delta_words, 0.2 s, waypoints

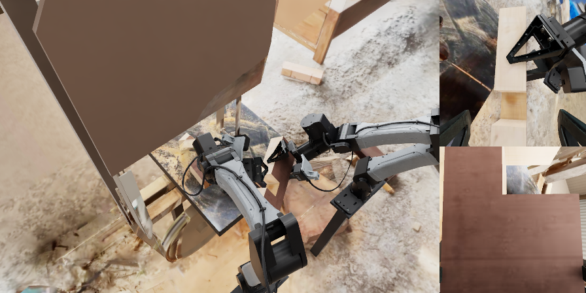R 191 914 570, -79 58 -22, -62 -76 20, 90. L 95 822 509, 60 66 46, 80 -54 -27, 81. Camera 1015, 0 81 59, 100 0 0

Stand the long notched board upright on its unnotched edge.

R left 9 up 26 near 1 tipleft 5 close 41 L right 11 down 3 away 4 cw 1 tipright 2 close 1
